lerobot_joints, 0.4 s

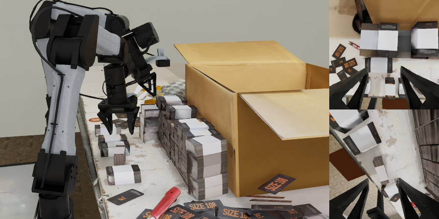R joints 62 112 93 -67 4 -2, 192 27 111, 9 3 -100, 90 -44 7, 63. L joints -21 82 70 -55 -11 -21, 321 220 183, 44 4 -90, 3 -100 -3, 68. Camera 34 -1218 508, 22 94 -26, 97 -23 0
{"right_j1.pos": 62.2, "right_j2.pos": 111.8, "right_j3.pos": 93.1, "right_j4.pos": -67.0, "right_j5.pos": 3.7, "right_j6.pos": -2.3, "right_grip.pos": 64, "left_j1.pos": -21.4, "left_j2.pos": 81.8, "left_j3.pos": 70.4, "left_j4.pos": -54.7, "left_j5.pos": -11.3, "left_j6.pos": -20.5, "left_grip.pos": 70}

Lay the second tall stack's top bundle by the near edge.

{"right_j1.pos": 62.4, "right_j2.pos": 123.1, "right_j3.pos": 107.1, "right_j4.pos": -80.7, "right_j5.pos": 2.5, "right_j6.pos": -14.8, "right_grip.pos": 64, "left_j1.pos": -17.7, "left_j2.pos": 90.9, "left_j3.pos": 76.1, "left_j4.pos": -51.4, "left_j5.pos": -6.6, "left_j6.pos": -14.4, "left_grip.pos": 71}
